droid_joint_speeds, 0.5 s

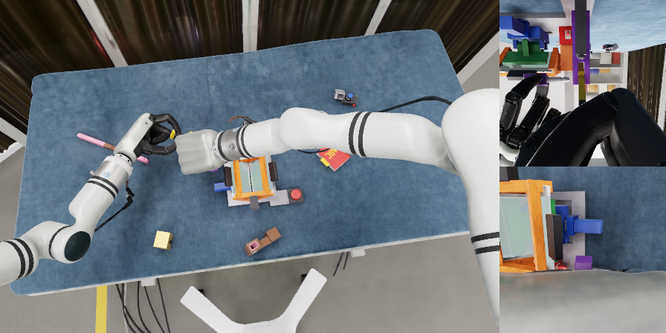R joints 84 -87 24 -68 -21 -14 -101, 423 53 93, -1 -27 -96, 2 96 -27, 14, tips -16 99 104, -34 114 132, -30 86 77, -42 86 60, -61 81 54. L joints -47 -87 -11 -75 68 45 -42, 480 115 122, 0 -98 -17, 100 0 1, 7, tips 7 96 104, 32 107 136, 31 83 84, 45 84 67, 61 81 58. Camera 147 10 760, 35 -5 -93, -14 -99 0

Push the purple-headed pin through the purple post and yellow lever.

[-0.03, -0.01, 0.02, 0.00, -0.02, -0.01, -0.03, 1.00, 0.000, 0.000, 0.000, 0.000, 0.000, 0.000, 0.000, 0.000, 0.000, 0.000, 0.000, 0.000, 0.000, 0.000, 0.000, 0.00, 0.00, 0.00, 0.00, 0.00, 0.00, 0.00, 1.00, 0.000, 0.000, 0.000, 0.000, 0.000, 0.000, 0.000, 0.000, 0.000, 0.000, 0.000, 0.000, 0.000, 0.000, 0.000]
